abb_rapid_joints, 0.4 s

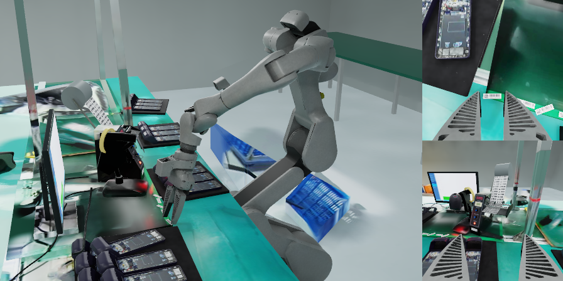R joints -144 3 8 -166 4 -23 8, 355 -244 219, 93 4 -36, 4 -100 0, 119. L joints -28 43 130 -89 -152 16 44, 594 253 23, 29 7 -95, 24 -97 0, 50. Camera 960 1691 841, -32 -88 -34, -94 34 0
T_ROB_R: MoveAbsJ [-144.1,3.4,7.6,-166.4,3.6,-23.1,7.8], vmax, fine, tool0;
T_ROB_R: g_MoveTo 118.7;
T_ROB_L: MoveAbsJ [-27.5,43.3,130.2,-88.8,-151.6,16.4,44.2], vmax, fine, tool0;
T_ROB_L: g_MoveTo 49.7;

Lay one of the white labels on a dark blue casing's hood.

T_ROB_R: g_MoveTo 118.5;
T_ROB_L: MoveAbsJ [-27.1,42.8,130.3,-88.2,-151.5,15.9,43.9], vmax, fine, tool0;
T_ROB_L: g_MoveTo 50.0;
